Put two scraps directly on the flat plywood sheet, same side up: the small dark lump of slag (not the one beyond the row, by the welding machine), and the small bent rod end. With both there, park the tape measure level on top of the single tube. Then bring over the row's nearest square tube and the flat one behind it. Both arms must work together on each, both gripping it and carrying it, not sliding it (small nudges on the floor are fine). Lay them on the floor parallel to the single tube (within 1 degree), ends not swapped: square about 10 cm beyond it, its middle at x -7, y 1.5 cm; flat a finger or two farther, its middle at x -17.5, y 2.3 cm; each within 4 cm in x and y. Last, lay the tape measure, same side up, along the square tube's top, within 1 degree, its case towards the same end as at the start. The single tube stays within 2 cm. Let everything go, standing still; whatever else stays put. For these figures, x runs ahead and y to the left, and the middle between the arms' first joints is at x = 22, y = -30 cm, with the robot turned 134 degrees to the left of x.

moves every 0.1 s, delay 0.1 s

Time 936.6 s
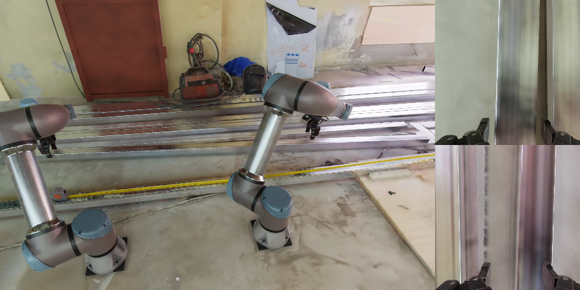C539 R633737566500600500509500400066 L273743535500600500491500600066

R501499493 L500500500500501500500
R501498493
R501498493
R501498494
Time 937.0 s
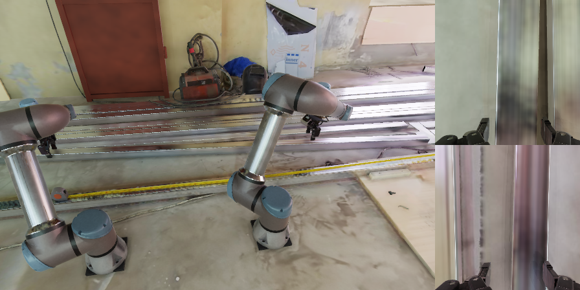C539 R633737564500600500509500400066 L273743535500600500492500600066

R501498494500501500500
R501499495
R501499495
R501499495
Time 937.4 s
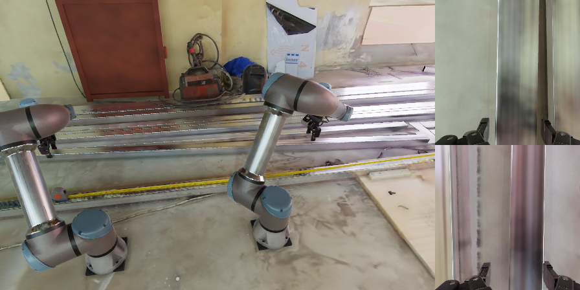C539 R633737563500600500508500400066 L273743535500600500492500600066

R501499495
R501498495
R501498495
R501498495
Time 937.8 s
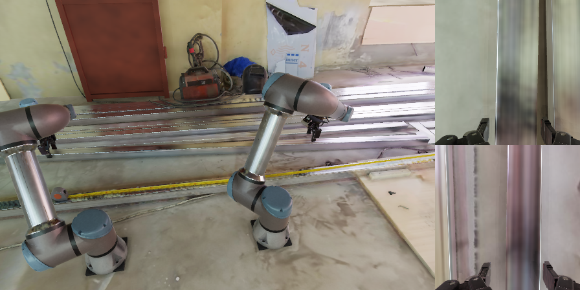C539 R633737562500600500508500400066 L273743535500600500492500600066

R501498496
R501498496 L500500500500501500500
R501498496
R501499497
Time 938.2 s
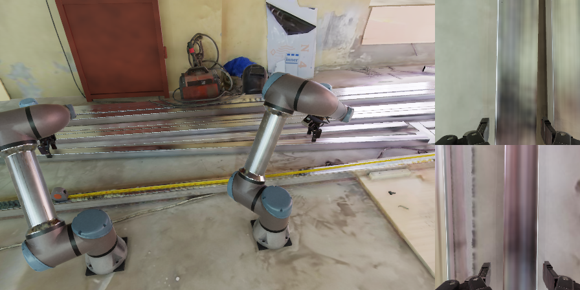C539 R634737561500600500508500400066 L273743535500600500492500600066

R501499498
R500499499
R500498499
hold
